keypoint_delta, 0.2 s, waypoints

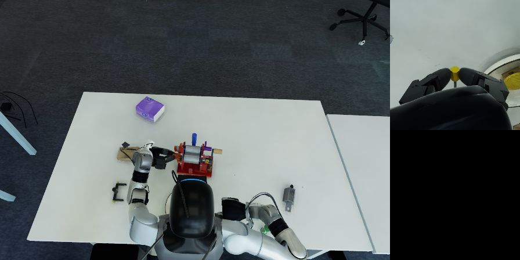R 152 987 271, -11 94 32, -95 0 -32, 11, tips -13 76 127, -13 95 124, -50 43 60. L -64 916 480, 99 1 -13, 9 68 73, 21, tips 6 67 124, 8 95 129, 45 40 55. Camera 1053, 2 83 56, 100 -3 0

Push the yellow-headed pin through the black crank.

R514487523446500481466490494i500500500m500500500 L500500500498487485502515516t500500500i500501500
